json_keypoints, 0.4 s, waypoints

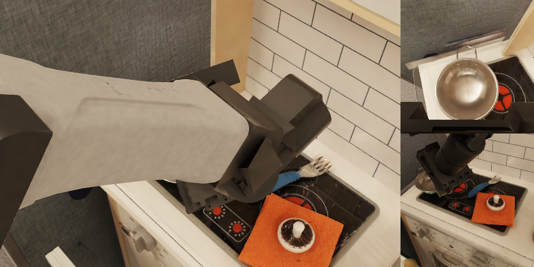R 322 61 61, 24 65 -72, 94 -34 2, 33. Camera 73 -182 597, 45 45 -78, 71 -71 0
{"arm": {"points": [293.0, -16.2, 147.3, 297.2, 70.4, 60.1, 347.5, 52.4, 61.0]}}

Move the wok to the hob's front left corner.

{"arm": {"points": [282.6, -17.2, 121.6, 297.0, 64.8, 34.6, 316.0, 58.6, 34.2]}}
